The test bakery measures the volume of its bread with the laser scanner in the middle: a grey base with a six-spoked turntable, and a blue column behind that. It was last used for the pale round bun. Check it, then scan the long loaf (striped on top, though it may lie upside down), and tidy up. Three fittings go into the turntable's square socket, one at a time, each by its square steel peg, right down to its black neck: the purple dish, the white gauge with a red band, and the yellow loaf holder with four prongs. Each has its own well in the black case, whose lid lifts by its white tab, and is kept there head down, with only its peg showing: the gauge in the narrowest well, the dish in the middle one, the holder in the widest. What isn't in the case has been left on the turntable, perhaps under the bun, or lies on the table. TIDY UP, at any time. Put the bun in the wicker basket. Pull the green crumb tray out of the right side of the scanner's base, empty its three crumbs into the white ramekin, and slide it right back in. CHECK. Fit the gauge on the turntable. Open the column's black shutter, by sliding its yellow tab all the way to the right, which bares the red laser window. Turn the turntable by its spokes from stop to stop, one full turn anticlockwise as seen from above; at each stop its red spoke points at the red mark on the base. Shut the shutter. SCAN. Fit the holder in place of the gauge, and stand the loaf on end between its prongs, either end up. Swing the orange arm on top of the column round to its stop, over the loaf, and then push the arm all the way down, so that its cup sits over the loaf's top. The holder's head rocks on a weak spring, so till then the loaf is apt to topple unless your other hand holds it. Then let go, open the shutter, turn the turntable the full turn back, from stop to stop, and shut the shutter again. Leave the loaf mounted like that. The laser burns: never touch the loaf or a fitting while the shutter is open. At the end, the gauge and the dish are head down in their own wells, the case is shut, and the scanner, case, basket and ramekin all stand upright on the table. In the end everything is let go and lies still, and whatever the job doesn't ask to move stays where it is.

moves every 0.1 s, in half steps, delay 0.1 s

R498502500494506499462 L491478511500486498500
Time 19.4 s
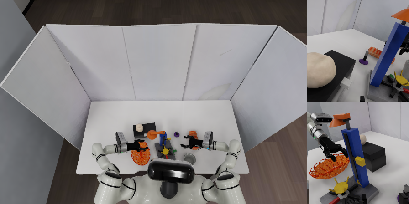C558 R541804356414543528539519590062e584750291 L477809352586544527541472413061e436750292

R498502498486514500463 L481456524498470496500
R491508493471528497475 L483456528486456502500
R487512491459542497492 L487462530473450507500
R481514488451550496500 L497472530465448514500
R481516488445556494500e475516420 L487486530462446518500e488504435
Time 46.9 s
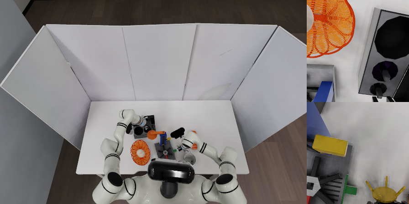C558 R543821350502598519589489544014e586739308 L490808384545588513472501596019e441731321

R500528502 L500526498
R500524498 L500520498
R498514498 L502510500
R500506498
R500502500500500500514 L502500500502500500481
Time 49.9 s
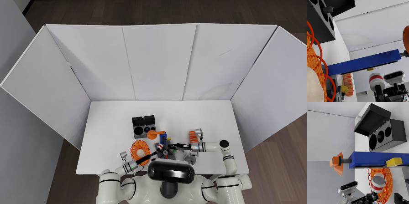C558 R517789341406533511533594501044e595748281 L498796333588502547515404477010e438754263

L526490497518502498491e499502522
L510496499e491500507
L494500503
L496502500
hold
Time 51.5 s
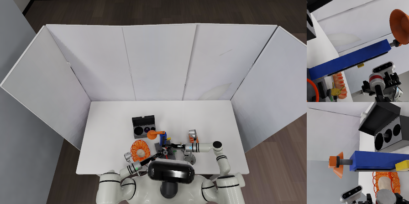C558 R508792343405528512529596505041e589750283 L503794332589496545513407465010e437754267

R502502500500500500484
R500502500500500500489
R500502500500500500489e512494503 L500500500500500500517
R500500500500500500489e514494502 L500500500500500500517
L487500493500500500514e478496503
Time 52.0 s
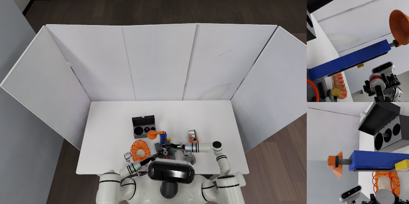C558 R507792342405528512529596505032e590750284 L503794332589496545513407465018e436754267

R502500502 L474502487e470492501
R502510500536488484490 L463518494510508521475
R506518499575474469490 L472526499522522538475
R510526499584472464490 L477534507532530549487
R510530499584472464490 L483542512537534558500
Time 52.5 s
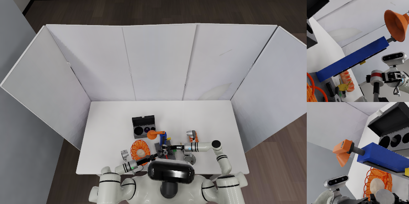C558 R507794342408537512538582542032e592749282 L498798331593507536524415453000e428751268

R510530499584472464490 L486542516539534562500
R510528499584474464490 L484544516537534562500
R510530499579476467490 L484546518537534558500
R508532499571478470490 L484544522539532556500
R506534499538490483490 L489526513522518534500
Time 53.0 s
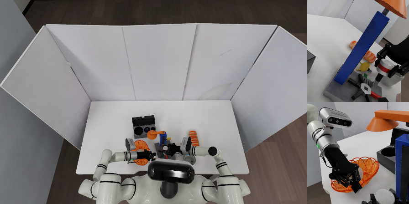C558 R509801342418552524534512593032e592750273 L495809335586548517540455420000e417746273

R504534500509500495490 L495506507507504509500
R502520502 L496504498
R498504500
hold
hold
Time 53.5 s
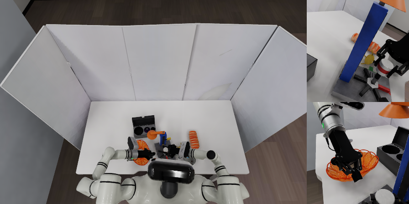C558 R510806342420553527532500595032e591751269 L494811336582555516540464416000e415745275

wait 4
R500502500
R500506500
R500512500e511496509
R500514500e511494511
R502508500
hold
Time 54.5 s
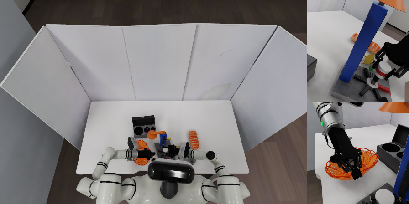C558 R509808342420553528533500594032e592751270 L494811336582555516540464416000e415745275

hold
hold
R500506500
R500512500498500500490
R500516500
R500514500
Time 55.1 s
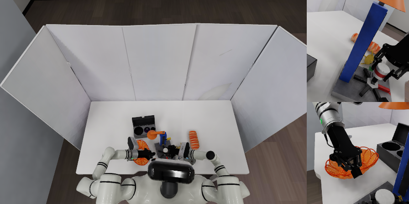C558 R509810342420553528533501594032e592751270 L494811336582555516540464416000e415745275

R500508500
hold
R500502500500498500514
R500502500500498500514
R512490497500500502511e520490500
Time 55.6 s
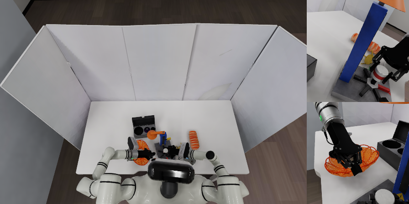C558 R510812342420553527532501595038e592751271 L494811336582555516540464416000e415745275

R523482493e529486493
R544470497499492494500
R552462498497484488500
R549448521499462476482 L502502504507504505500
R544442533496444464482 L505504507511510511500
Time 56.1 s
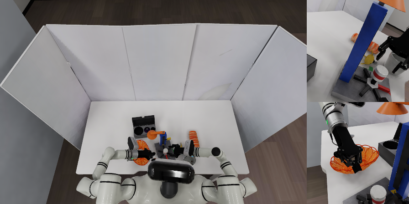C558 R518805341420558517523502597041e599745278 L494811336582555516540465415000e415745275

R524438570502442464488 L510506515525520523500
R506446584506442467500 L513510525538526532500
R480468573507456477500 L516510530547534541500
R464490552506470485500 L516514534552538546500
R466514516503484494500 L519508540558540548500
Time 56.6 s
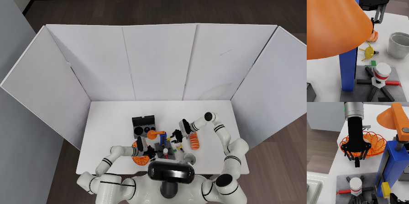C558 R521795357438577487480500598027e592725317 L498814340569571517523501403000e415744281

R470520497502494498500 L518510538556540548500
R489516495 L526508537556540546500
R496504500 L526510537554540546500
R500500502500500500481 L522518520533524526500
R500500502500500500481 L517524506513508509500
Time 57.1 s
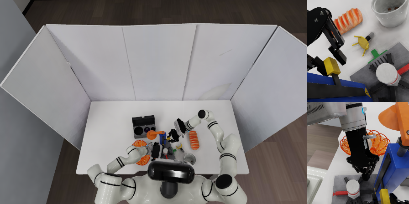C558 R517798358440579485475500597022e585724321 L503817349545582535479548415000e422747288

R498500500500500500489 L504532498
R498500498500498500495 L506526497
R506500499500498500495 L502514500
R514500502500500500495 L500504500
R521500504
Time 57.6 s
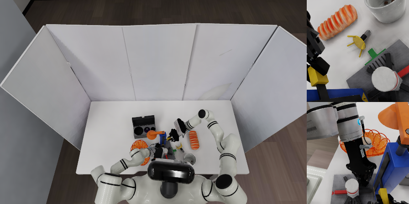C558 R517798358441579485475499597012e585724322 L505823348544582537476550417000e425749287

R523500503
R514500502
R506500499 Le495496509
Le495496509
L494502503
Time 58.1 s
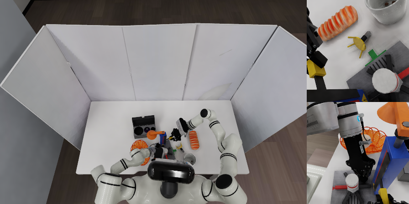C558 R520798359441579485475499597012e586723322 L505822348544582537476550417000e425749287

L494502503
L496502500
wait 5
R504500502
R506500501
R504500502
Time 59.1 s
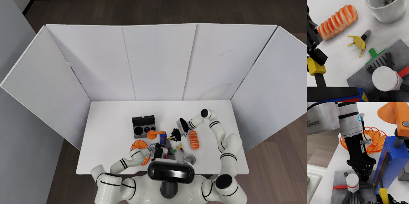C558 R521798359440579485475500597012e586723322 L505823349544582537476550417000e425748288

hold
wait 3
L493500491500510504500
L486500480501520506500
L482500468503526506500
L483500460503528508500
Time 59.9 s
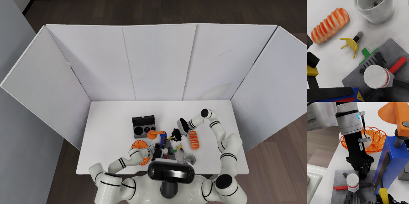C558 R521798359440579485475500597012e586723322 L503823346545583534469550419000e422746290

L496502452505528511500
L510500448510526513500
L525500451512526513500
L535498458512526513500
L552496466509532509500e534512514
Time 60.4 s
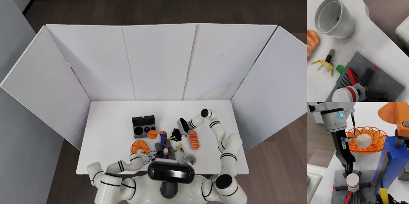C558 R521798359440579485475500597012e586723322 L504824334542586528442550435000e420745291

L565496472507540505500e535504538
L567496490500528504500
L565496505497516506500
L556496516495504507500
L548496519493498507500
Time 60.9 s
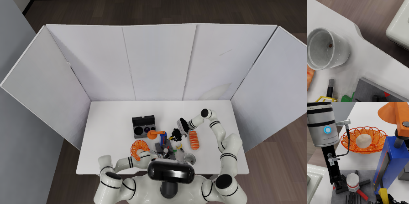C558 R521798359441579485475500597012e586723322 L517824331541589521426545450000e431745300

L537496520494498505500e547486545
L525496521498498504500e531480541
L513480507
L507466491502502498500
L460472468507500487500
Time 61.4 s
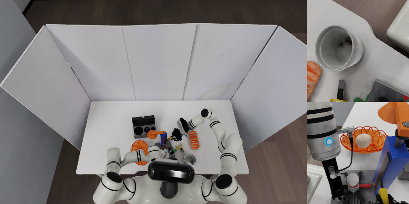C558 R521798359441579485475500597012e586723322 L523821334537591518425541448000e438743307

L406488456510494483500
L379502498498466484500
L388498545488442483500
L431498580486442482500
L474502590484450480500
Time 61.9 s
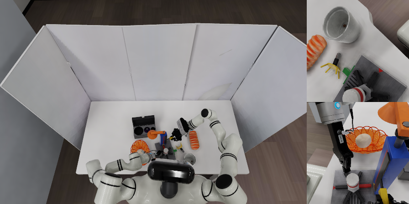C558 R521798359441579485475500597012e586723322 L503818336544585529449551431000e418743293

L512500573490460483500
L539502544495470489500
L540518517497486492500
L523532507
L498522486500508502500
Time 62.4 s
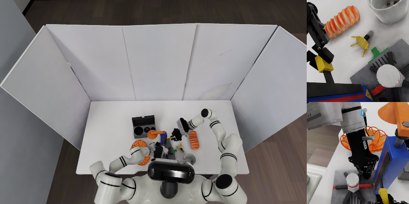C558 R521798359441579485475500597012e586723322 L504821350543583536475549417000e423746292

L487504471502516504500
L481500460503524506500
L479500460503528508500
L494502452505528509500
L508500449510526513500
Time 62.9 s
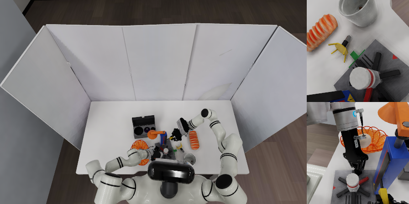C558 R521798359441579485475500597012e586723322 L502823341545584530457550425000e419743292

L524500449512526513500e518520480
L533500456512524513500e530524482
L550498462507530509500
L565496468504540504500
L565496488502530504500
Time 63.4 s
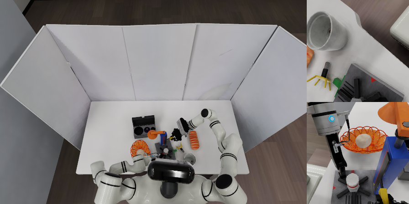C558 R521798359441579485475500597012e586723322 L507824331542587527436549441000e422746292

L563496503499518506500
L553496510497508506500
L544496515495500507500
L534496514494496505500
L526496513496498502500
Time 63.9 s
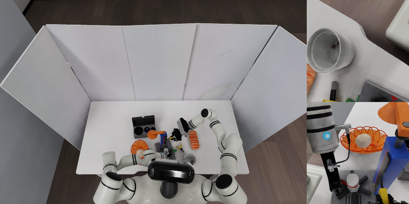C558 R521798359441579485475500597012e586723322 L520824332539590519425543449000e435745305

L515498508e517484528
L511498507e511482529
L505498506
L502498504
hold
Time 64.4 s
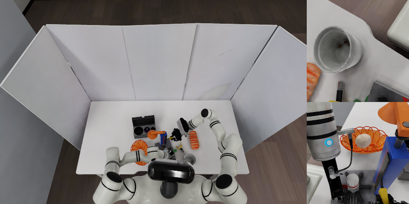C558 R521798359441579485475500597012e586723322 L522824334538591519425542449000e439742309

hold
R492500499 L503484492
R483500496 L506472485500500496500
R479500494 L500460482482494482519
R479500494 L484458484466486470519
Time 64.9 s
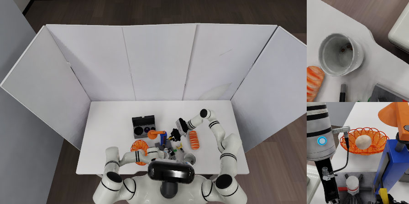C558 R519798358441579485475500597012e586723322 L524819332541590516427543447002e436742308

R488500497 L467460490461476462515
R494500499 L460466486459470456500
R494500499500500502515 L452470489468462453500
R494498499500500502515 L445474490475454455500
R508490501500502500511 L442478485478450452500
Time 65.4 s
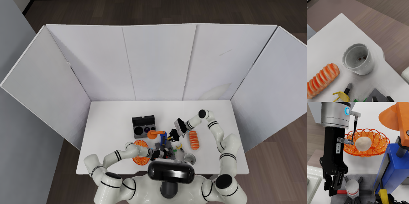C558 R517798358440579485475500597019e586724321 L517809328571570505460546421019e416739295

R523482503502506498500 L443478491482446452500
R536506500507528493520 L438482487481448458500
R544532497513546488520 L440478483479452460500
R541544475510548501513 L468486488487472475500
R524536465510548515500 L495496493493490491500
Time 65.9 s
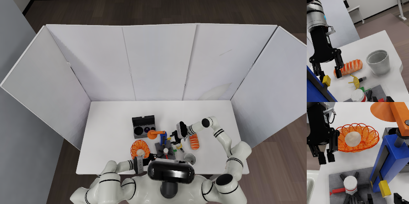C558 R522799357441581503498495600043e597729309 L502804326585543529510541409019e411741261

R505534441504546532500e533578331 L506494501
R488524427504542548500e500578307 L502496502
R476524428498532549500 L502496502
R469522437495522545500 L502496502
R480510468497512525500 L502496502
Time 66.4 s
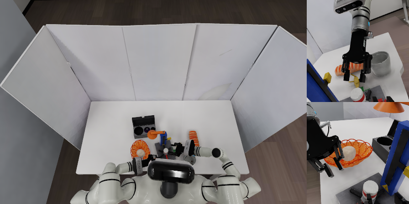C558 R520806342423558528531496595045e603745272 L501803325586542531513539409019e412741258

R495502491495506509500
R498496502
hold
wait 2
R490508503
R481514508
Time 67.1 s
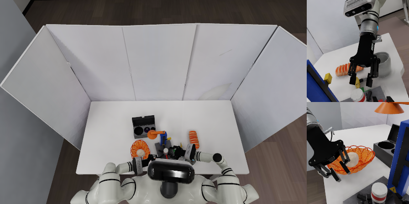C558 R518807339420552530535500594045e599747267 L502803325586541531514539409019e412741258

R471518511502502500500
R467522514
R471518509
R477512511
R489506505
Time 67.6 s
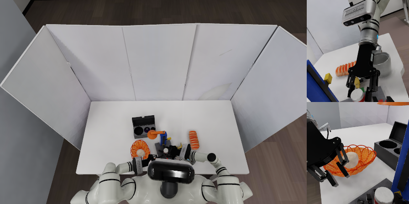C558 R511811342420552531536500593045e594750269 L502803325586541531514539409019e412741258

R496502502
R500502502500500500476
R500502502500500500476
R500500502500500500484
R500500502500500500489
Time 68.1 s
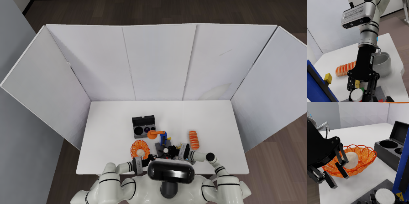C558 R510812342420552530536500593032e593750270 L502803325586541531514539409019e412741258

R500486500500500500489
R502474500500500500489
R502460500500502500490
R502452498496504502490
R501464494468522520490 L496500500502494496500
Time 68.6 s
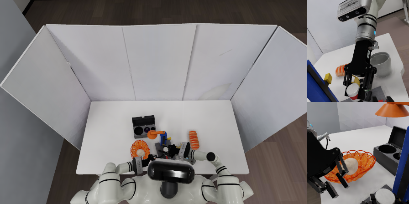C558 R509805343420552531537502593032e595749269 L502803325586541531514539409019e413742257

R501482490442540537490 L492498501503488490500
R496488486433546544490 L486500498505476477500
R494486487429548546490 L482494498510464467500
R495486489429550546490 L483492494508460461500
R497488488431550546490 L484488498507460459500
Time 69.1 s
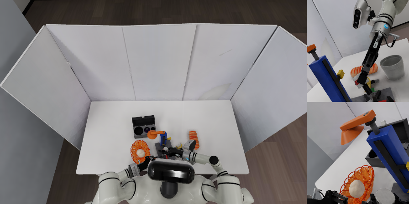C558 R509800340416541536555563555032e593750261 L497803325583524550538542417019e424745248

R495490489437548544490 L490490501506470469500
R495492489443548543490 L498490502504482479500
R497494492469528524490 L500492504503492492500
R500498498493508505490e503496492
R500498504 Le490500503
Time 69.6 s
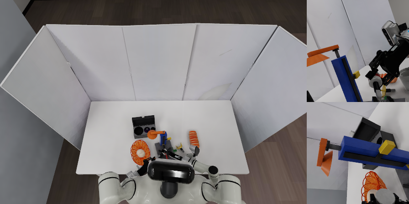C558 R507798337419534548539592501032e587750250 L495801326575506566560536428019e437749247

Le490500503
L496504498
L498504498
hold
hold
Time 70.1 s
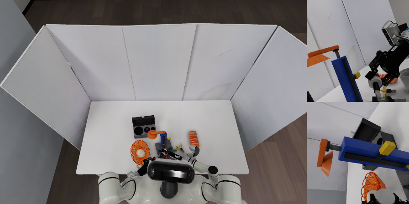C558 R507798338419534548540592502032e588749250 L495801326575506566560536429019e436749247

hold
L511502511498502500500
L525502521
L531500525500502498500
L531500521
L517500512
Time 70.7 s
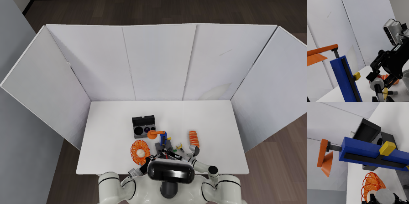C558 R507798338419534548540592502032e588749250 L498801329575506566560535428019e437750249

Re508498503 L508500503
Re511496505 L504500500500500500481
L504500498500500500481e484498502
L502500500500500500491e482496502
L500500500500502500492
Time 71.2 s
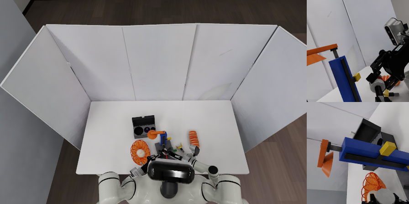C558 R507798338419534548540592502032e590749251 L501801331575506566560535428009e436750250

R502502500500500500514 L500500500500500500492
R502502498500500500514
R513496490500500500511
R524492485e523486487 Le484498504
R545502489500492486500e556476512 L484496502512508515492e464492506
